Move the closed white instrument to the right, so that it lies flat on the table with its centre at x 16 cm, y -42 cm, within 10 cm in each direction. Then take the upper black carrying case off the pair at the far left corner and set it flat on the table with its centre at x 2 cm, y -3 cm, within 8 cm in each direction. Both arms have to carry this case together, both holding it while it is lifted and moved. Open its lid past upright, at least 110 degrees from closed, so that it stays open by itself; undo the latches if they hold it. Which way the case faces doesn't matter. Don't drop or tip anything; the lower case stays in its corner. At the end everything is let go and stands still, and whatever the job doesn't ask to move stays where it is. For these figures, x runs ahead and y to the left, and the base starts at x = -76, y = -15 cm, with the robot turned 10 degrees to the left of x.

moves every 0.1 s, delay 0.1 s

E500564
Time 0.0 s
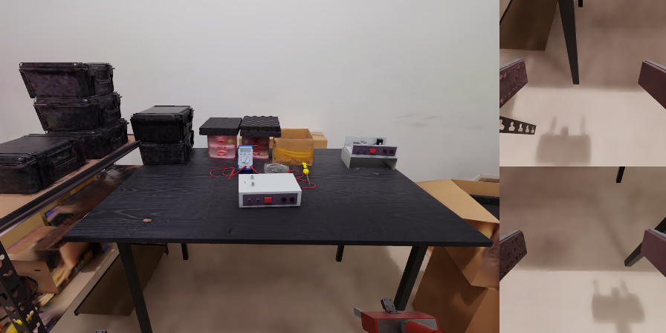C523 R594677378496567574600502503094e602637254 L395690363498567574600501501094e392639238 E500524

R498501498 L501497503 E500564
R498501498 L501497503 E500523
L500498502
L500498502
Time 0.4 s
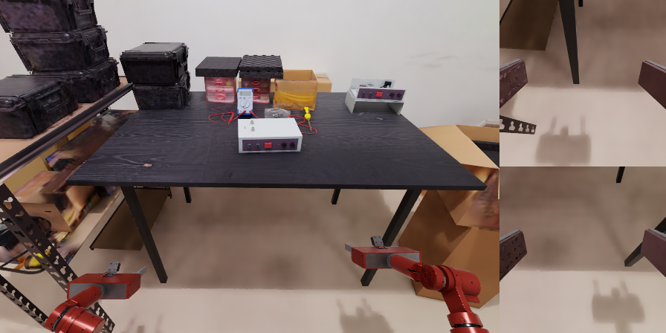C536 R594674377496567574600502503094e602634253 L395686362498567574600501501094e392636236 E500535

R499494498e500493499 L501491502e500493501
R500486499e500486499 L501485501e500486501
R500483500e500482500 L500482501e500482501
R499483500e500482500 L500482501e500482501
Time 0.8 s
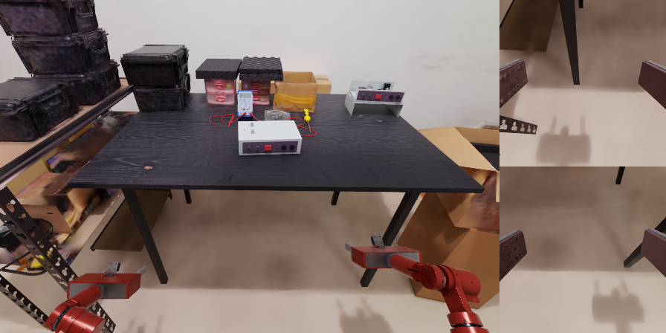C536 R594674377496567574600502503094e602634253 L395686362498567574600502501094e392636236 E500535

R499483500e500483500 L500482501e500483500
R500483499e500483500 L500481501e500483500
R500482499e500483499 L500482500e500482500
R500483500e500482500 L500482500e500482500
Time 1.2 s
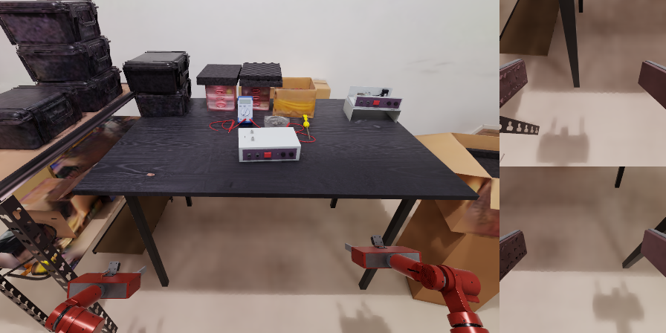C536 R594674377496567574600502503094e602634253 L395686362498567574600502501094e392636236 E500535

R499483500e500482500 L500482501e500482501
R499483499e500483500 L500482501e499483501
R500483499e500483500 L500482501e499483500
R500483500e500482500 L500482501e500482500
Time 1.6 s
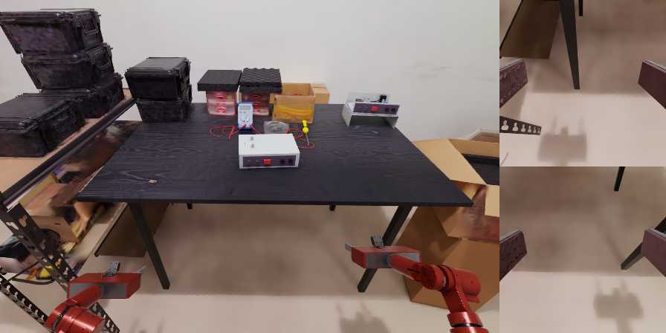C536 R594674377496567574600502503094e602634253 L395686362498567574600502501094e392636236 E500535

R500483500e500482500 L500481501e500482500
R500483499e500483500 L500481500e500483500
R499483499e500483500 L501482500e500483500
R499482500e500482500 L500482501e500482501
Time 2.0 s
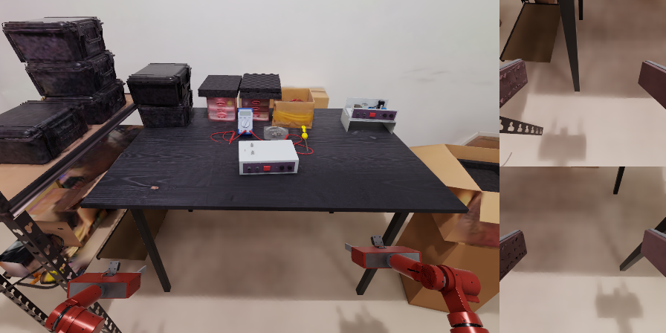C536 R594674377496567574600502503094e602634253 L395686362498567575600501501094e392636236 E500535

R500482500e500482500 L500482501e500482501
R500483500e500483500 L500482501e500483500
R500483499e500483500 L500482501e500483500
R500483499e500482499 L500482500e500482500
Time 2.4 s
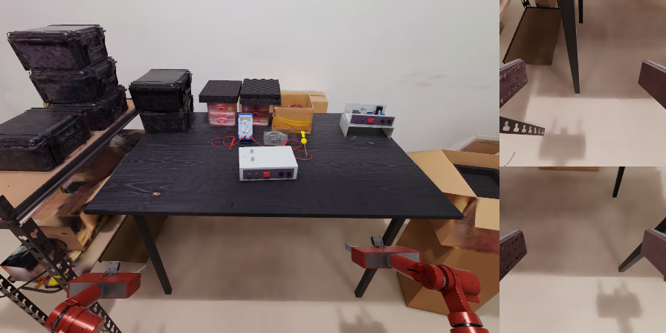C536 R594674377496567574600502503094e602634253 L395686362498567575600501501094e392636236 E500535

R500483500e500482500 L500482501e499482500
R500483500e500483500 L500482501e499482501
R499483500e500483500 L500482500e500483500
R499482500e500483500 L500481501e500483500
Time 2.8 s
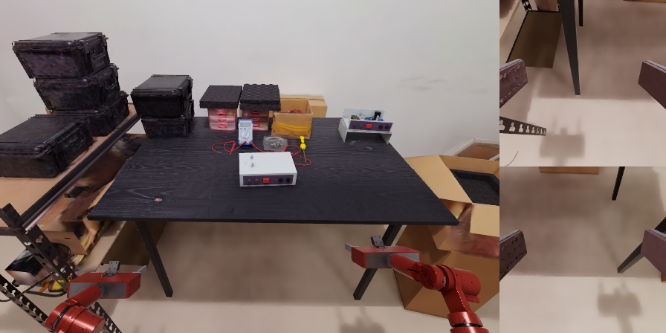C536 R594674377496567574600502503094e602634253 L395686362498567575600502501094e392636236 E500535

R500482499e500482500 L500482501e500482501
R500483499e500482499 L500482501e500482500
R500483500e500482500 L500482500e500482500
R500489500e500489500 L501488500e500489500
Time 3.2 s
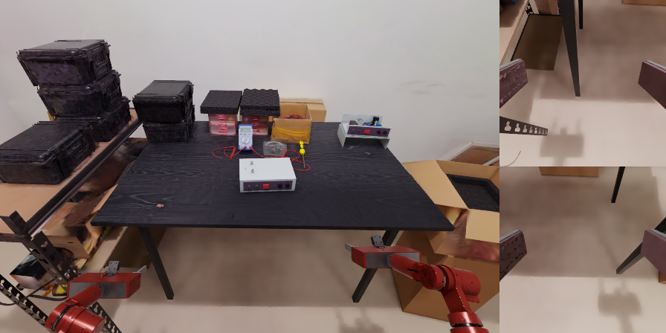C536 R594674377496567574600502503094e602634253 L395686362498567575600502501094e392636236 E500535

R500496500e500496500 L500495501e500496501
Re500499500 Le500499501
Re500499500 Le500499500
Re500499499 Le500499500
Re500499499 Le500499500
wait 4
R497495496500499500500 L504492502504501500500
R495491492500497500500 L508486503508501499500
